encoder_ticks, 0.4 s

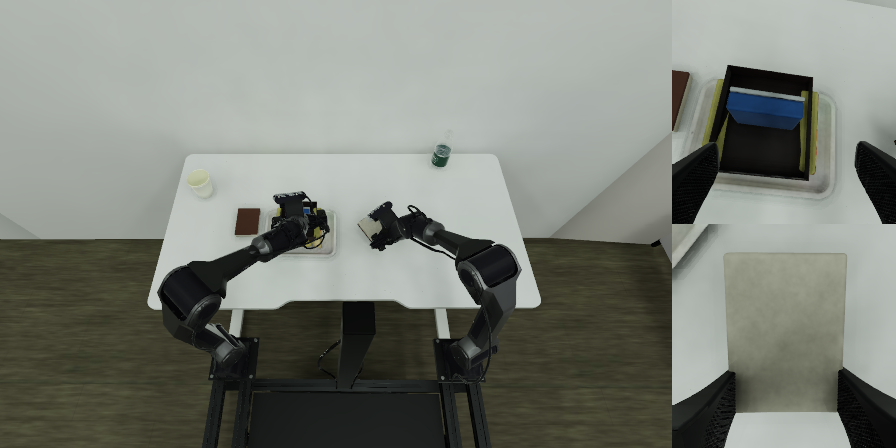R joints 27 106 -59 4 28 -13, 351 -115 65, 32 20 -93, 60 -80 3, 64. L joints -42 89 -58 43 38 -79, 349 130 167, 63 -2 -78, 12 -98 13, 99. Camera -161 32 1033, 50 0 -87, 1 -100 1
2357,3250,1375,2089,2361,1903,64,1576,3063,1388,2538,2481,1149,99

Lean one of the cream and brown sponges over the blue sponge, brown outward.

2389,3177,1549,2134,2092,1807,24,1594,3095,1246,2186,2575,1310,99
